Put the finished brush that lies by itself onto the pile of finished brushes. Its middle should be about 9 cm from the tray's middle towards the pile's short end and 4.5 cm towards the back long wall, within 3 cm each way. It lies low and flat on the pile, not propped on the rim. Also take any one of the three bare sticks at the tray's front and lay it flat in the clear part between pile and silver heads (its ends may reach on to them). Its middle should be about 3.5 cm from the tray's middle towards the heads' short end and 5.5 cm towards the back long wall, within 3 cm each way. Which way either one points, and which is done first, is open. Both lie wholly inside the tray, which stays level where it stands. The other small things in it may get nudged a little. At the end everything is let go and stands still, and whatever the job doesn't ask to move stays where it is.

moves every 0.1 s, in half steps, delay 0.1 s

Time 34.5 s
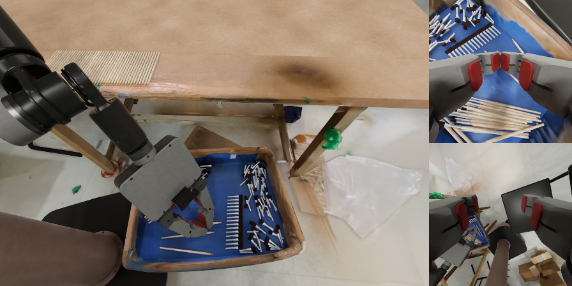C558 R513553181528596507459518411106e463509185 L490635272539586467434501425012e400525333

L503502526498490499500
L503502526500490500500
L504500524500490500500
L501502525500490500500
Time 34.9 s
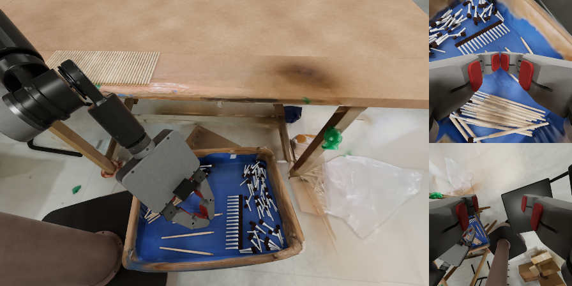C558 R513553181528596507459518411106e463509185 L491635277541586469440500420012e397528335

L503502526500490500500
L504500524500490500500
L503500526500490500500
L502502523498490499500e491510518
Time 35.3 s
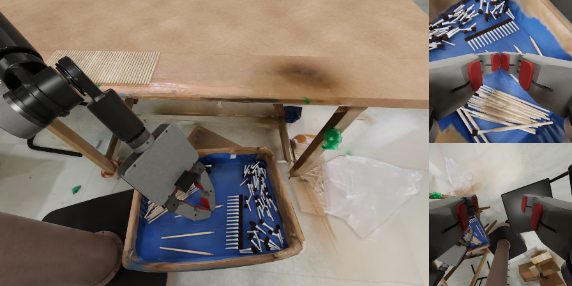C558 R513553181528596507459518411106e463509185 L492635282544586472446500416012e394530337

L504502524498490499500e491508518
L503502526501490498500
L501500525501490498500
L501502525500490500500
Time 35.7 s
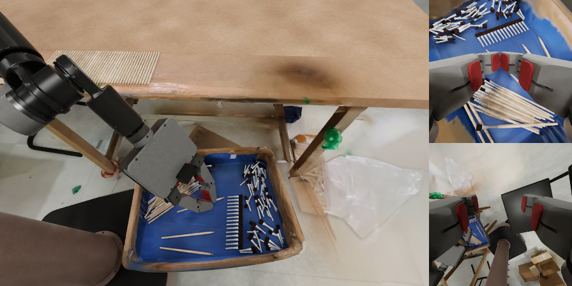C558 R513553181528596507459518411106e463509185 L493635287547585475453500412012e392532339

L502502515500494500500
L502500513500494500500
L501500517500492500500
L499502516
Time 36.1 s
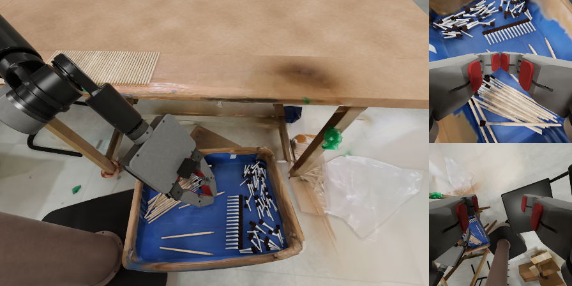C558 R513553181528596507459518411106e463509185 L493635291548585478458500409012e390533339

L500502508e503500511
hold
L499492502
L500482500
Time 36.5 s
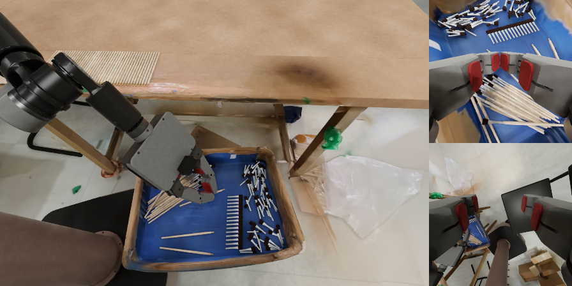C558 R513553181528596507459518411106e463509185 L493635293548585479459500409012e390533340

L497488497
L494496492
L492498491
L494498492
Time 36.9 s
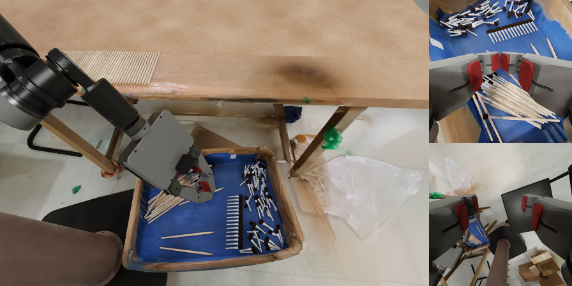C558 R513553181528596507459518411106e463509185 L492633292548585479459500409012e389534340

L496498493
L495500494
L495500494
L495498494
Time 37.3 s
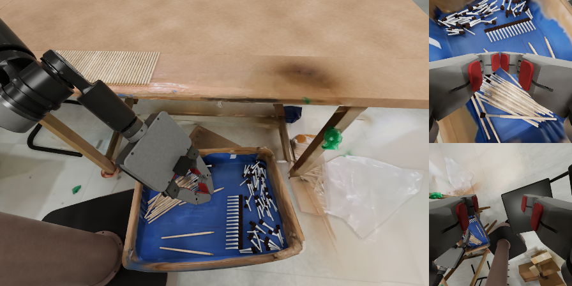C558 R513553181528596507459518411106e463509185 L491633291548585479459500409012e388534340

L497498495
L497500495
L497500495
L497498495
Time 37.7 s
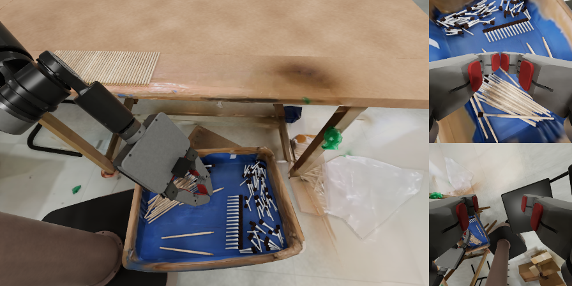C558 R513553181528596507459518411106e463509185 L490633290548585479459500409012e387534339

L497498497
L497500497
L497500497
L497500497
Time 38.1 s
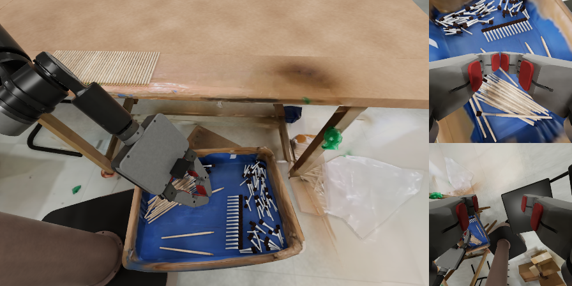C558 R513553181528596507459518411106e463509185 L489633289548585479459500409012e387535339

L497500495
L497498495
L497498497
hold
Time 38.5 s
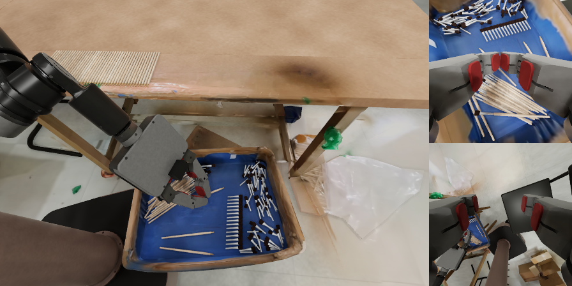C558 R513553181528596507459518411106e463509185 L489633288548585479459500409012e387535338

hold
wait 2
L502506499
L505514497
L503512497
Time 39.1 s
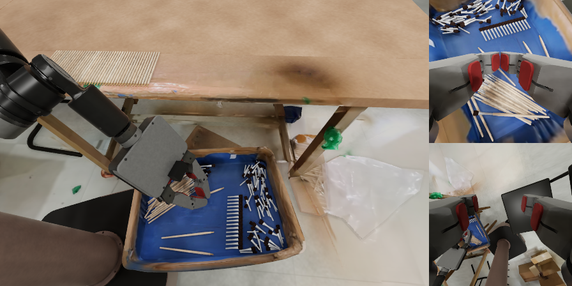C558 R513553181528596507459518411106e463509185 L488634288547585479459500409012e387535338

L502506499
L501506502
L503506503
L508504507500498500500
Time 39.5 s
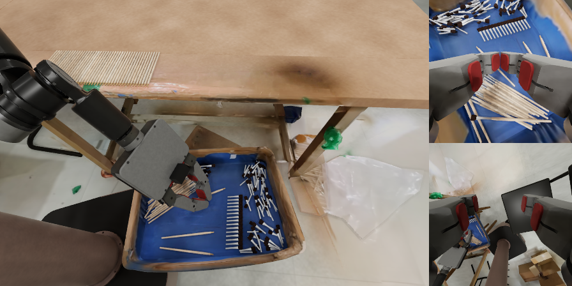C558 R513553181528596507459518411106e463509185 L490635287548585478458500409012e388534338

L514500508498496499500
L518500511499496498500
L519500512
L519502514501498498500
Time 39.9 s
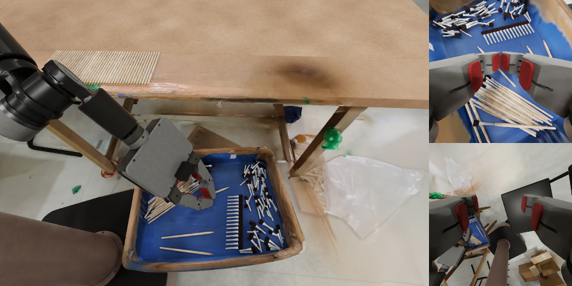C558 R513553181528596507459518411106e463509185 L493635289550584478461500408011e390533338

L519502514501496498500
L519498512
L519500512498498499500e518492511
L519500514499496498500
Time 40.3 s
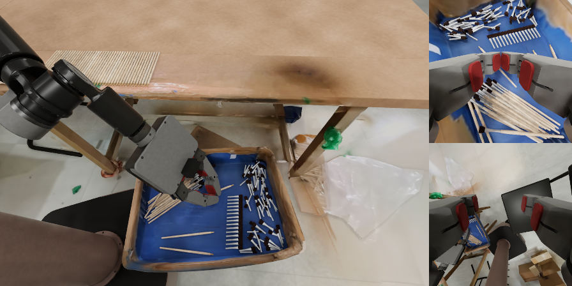C558 R513553181528596507459518411106e463509185 L498635291551583479463499407012e392532338

L520500516
L519500512500498500500
L521500512501496498500
L521500514
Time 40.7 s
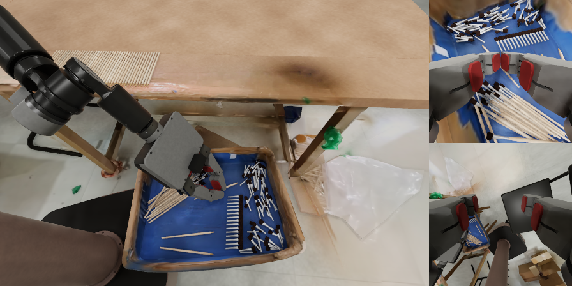C558 R513553181528596507459518411106e463509185 L502635295552583481465501406012e395530339

L519502514498498499500e518490511
L511500505
L503500503
L500488500
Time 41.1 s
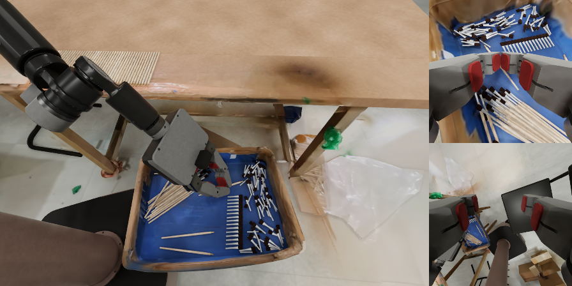C558 R513553181528596507459518411106e463509185 L504635297553583481466500406012e397529340

L500476500
L500480500
L497482497
L494476492
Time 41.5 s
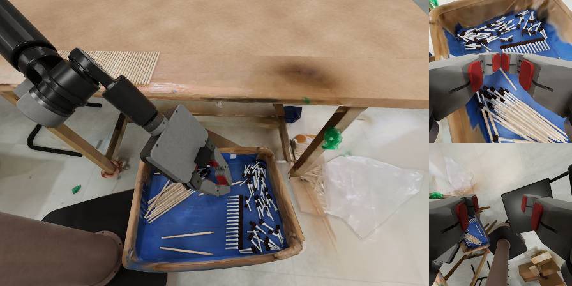C558 R513553181528596507459518411106e463509185 L504631296553583481467500406012e396530341

L494474492
L496480493
L492482493499496496540
L485478494500494494540
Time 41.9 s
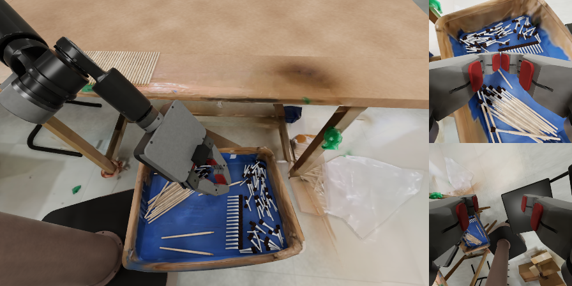C558 R513553181528596507459518411106e463509185 L503625295555582481468500405039e393532341

L484478491498494493540
L484480491498494493540
L484478491498494493537
L487486494497496495519
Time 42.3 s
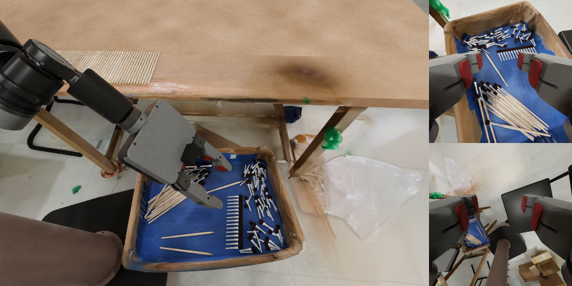C558 R513553181528596507459518411106e463509185 L500621294560578483473500404102e385535340

L487486494499494496505
L485480494500494494500e461510478
L482480491498494493500
L481480493498492493500
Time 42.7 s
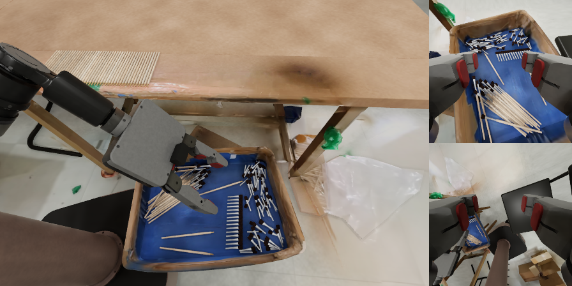C558 R513553181528596507459518411106e463509185 L497617293564575485477501403106e378538337

L482482491497494495500
L488484492497496495500
L494494498
hold
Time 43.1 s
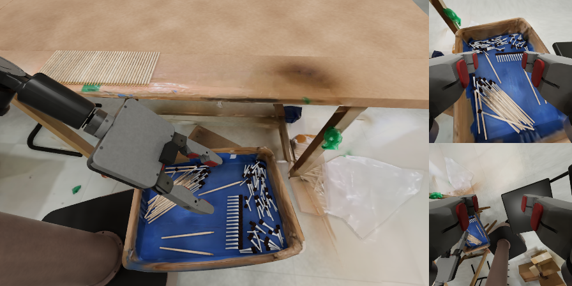C558 R513553181528596507459518411106e463509185 L494614292567573487481500402106e373539335

hold
hold
hold
hold
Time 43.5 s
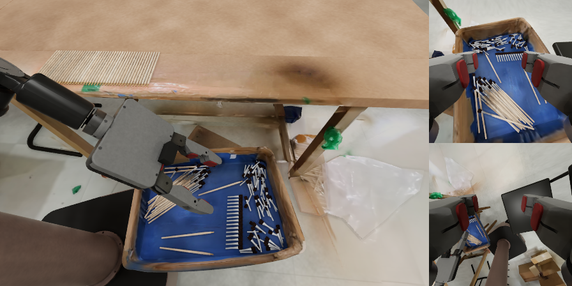C558 R513553181528596507459518411106e463509185 L494614292567573487481500402106e372539335

hold
hold
hold
hold
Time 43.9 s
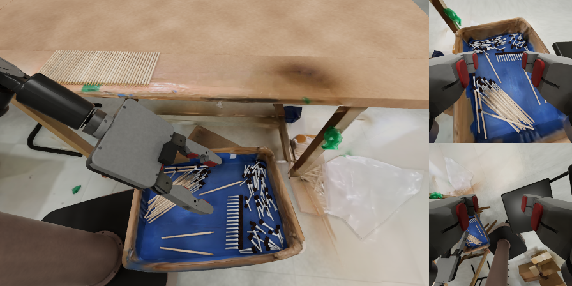C558 R513553181528596507459518411106e463509185 L494614292567573487481500402106e372539335

hold
hold
hold
hold
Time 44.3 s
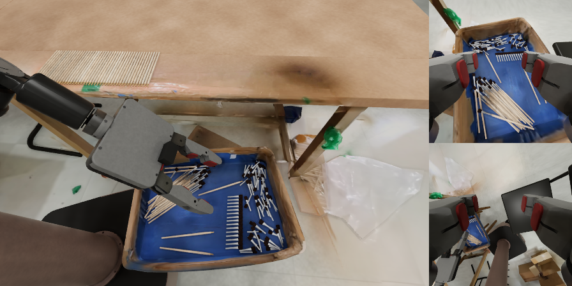C558 R513553181528596507459518411106e463509185 L494614292567573487481500402106e372539335

done
